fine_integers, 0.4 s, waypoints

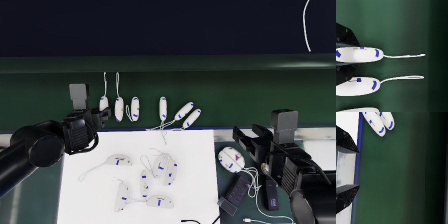R 229 -258 130, 49 4 -87, 8 -100 0, 57. L 326 264 18, 43 1 -90, 2 -100 -1, 28. Camera 165 19 752, 20 -3 -98, -2 -100 2
22949,-25814,13045,-30152,-1238,-7988,5710,32571,26380,1832,-30516,-246,-6959,2849

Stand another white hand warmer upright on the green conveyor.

22951,-25823,13047,-30163,-1234,-7979,5836,31953,25915,1530,-30585,-136,-6869,4663
